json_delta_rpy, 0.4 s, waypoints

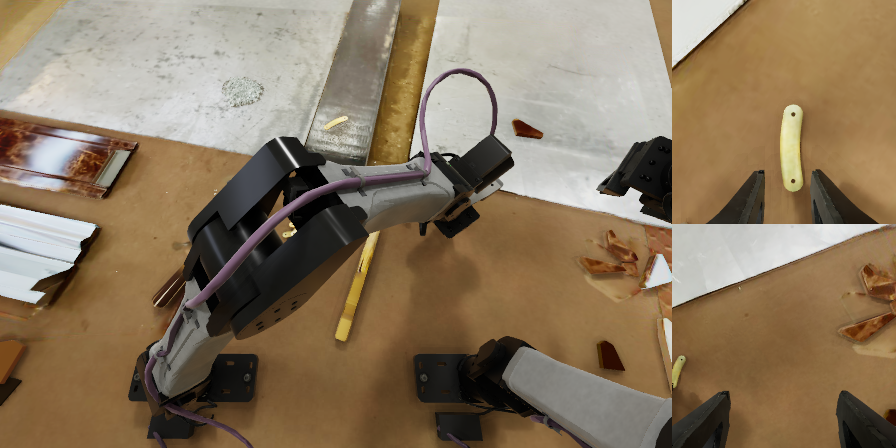R 242 -411 211, 28 -20 -94, -57 -82 0, 54. L 299 -228 38, 26 -41 -87, -84 -54 0, 23. Camera 50 -2 562, 39 0 -92, 0 -100 0

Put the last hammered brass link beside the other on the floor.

{"right": {"position": {"x": 0.0, "y": 0.2, "z": -0.2}, "rotation": {"roll": 0.0, "pitch": 0.1, "yaw": -0.1}, "grip": 0.61}, "left": {"position": {"x": 46.1, "y": 47.0, "z": 129.3}, "rotation": {"roll": -7.6, "pitch": -7.7, "yaw": -1.6}, "grip": 0.44}}
